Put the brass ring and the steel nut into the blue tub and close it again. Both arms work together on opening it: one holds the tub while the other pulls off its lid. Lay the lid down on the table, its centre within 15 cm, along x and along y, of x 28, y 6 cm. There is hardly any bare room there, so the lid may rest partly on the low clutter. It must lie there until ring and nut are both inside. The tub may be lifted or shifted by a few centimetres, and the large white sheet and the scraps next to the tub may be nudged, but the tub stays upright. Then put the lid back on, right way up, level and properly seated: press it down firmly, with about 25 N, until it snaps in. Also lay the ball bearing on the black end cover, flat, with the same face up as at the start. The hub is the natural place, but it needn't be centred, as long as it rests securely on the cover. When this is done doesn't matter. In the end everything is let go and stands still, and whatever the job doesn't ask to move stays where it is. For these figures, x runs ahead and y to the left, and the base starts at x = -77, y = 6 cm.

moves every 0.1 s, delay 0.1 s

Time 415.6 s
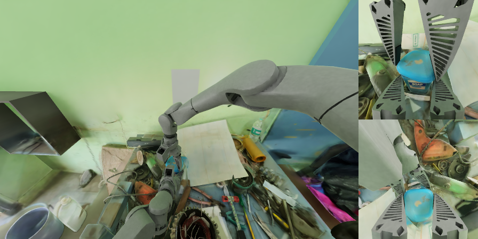C530 R491653360502600502414500551097e557529321 L494665363512553584599500487100e420607237 E500530

R499499500500500500480 L500500499500500500472
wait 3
R499498500
R499496500
R499493500e505500501
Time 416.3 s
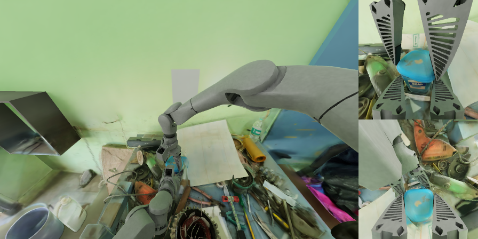C530 R491653360502600502414501551097e557529321 L494665364511553584599500487099e420607237 E500530

R499489500e506498501
R500491500 L501502499
R503493500 L501501500500500500475
R503493501 L501500500500500500475
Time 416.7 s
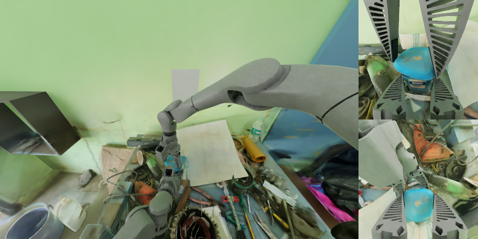C530 R490649360501600502414500550096e558528321 L493666363511553584599500487097e420607237 E500530

R502495501 L501499500500500500475
R501497501
hold
hold
